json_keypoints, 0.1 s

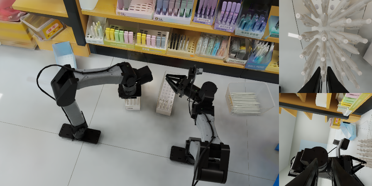R 234 -105 281, 39 92 7, 19 -1 -98, 23. L 201 63 124, 21 4 -98, 25 -97 1, 11. Camera -379 -109 1100, 52 12 -84, 21 -98 0
{"right": {"points": [187.7, -215.1, 272.7, 230.0, -104.5, 301.7, 238.3, -105.0, 259.6]}, "left": {"points": [175.7, 57.5, 241.3, 205.2, 48.0, 124.4, 197.7, 77.8, 124.1]}}

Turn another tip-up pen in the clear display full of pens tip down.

{"right": {"points": [187.5, -215.0, 272.7, 229.9, -104.5, 302.4, 238.4, -105.0, 259.0]}, "left": {"points": [175.5, 57.1, 264.1, 205.0, 48.7, 147.0, 197.5, 78.2, 147.0]}}
